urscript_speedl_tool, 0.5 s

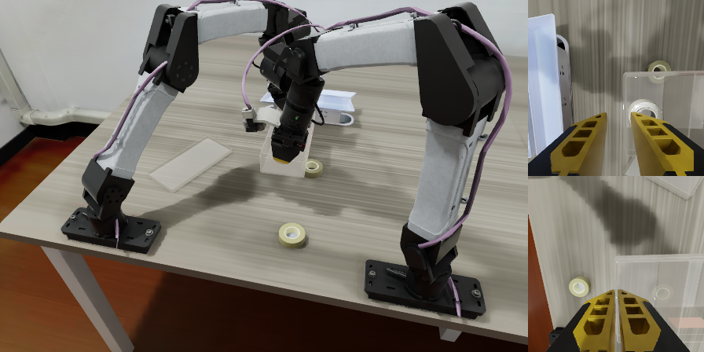R 31 484 603, -25 97 1, 21 4 98, 2. L 69 486 812, 32 94 -7, -18 -1 -98, 29. Camera 608, -1 66 75, 100 1 0

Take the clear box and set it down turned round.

speedl(in_tool([-0.019, 0.015, -0.003, -0.04, 0.00, 0.16]), a=5) # right
rq_move(255) # right
speedl(in_tool([-0.020, 0.013, -0.081, 0.03, -0.04, -0.11]), a=5) # left
rq_move(174) # left
